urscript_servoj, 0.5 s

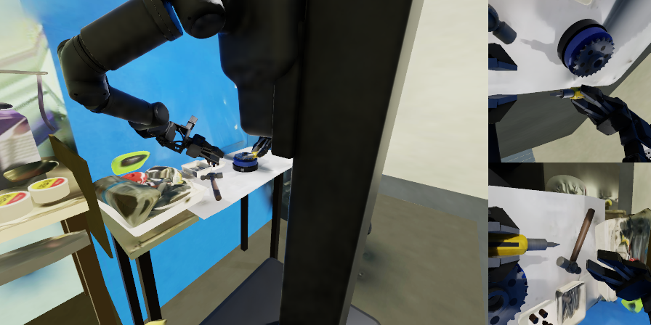R joints 80 -101 -10 -118 -22 -21 -1, 167 -199 96, 17 75 -63, 99 -14 9, 26. L joints -62 38 -100 -98 72 36 -40, 228 -22 107, -52 -69 -50, -71 2 71, 29. Camera -402 537 393, 62 -70 -35, -75 -66 0
servoj([1.3985, -1.7668, -0.1782, -2.0588, -0.3821, -0.3600, -0.0087]) # right
rq_move(193) # right
servoj([-1.0901, 0.6602, -1.7401, -1.7124, 1.2567, 0.6206, -0.7019]) # left
rq_move(185) # left

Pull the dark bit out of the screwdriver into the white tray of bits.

servoj([1.4931, -1.6750, -0.4998, -2.1990, -0.2735, -0.1024, 0.1054]) # right
rq_move(255) # right
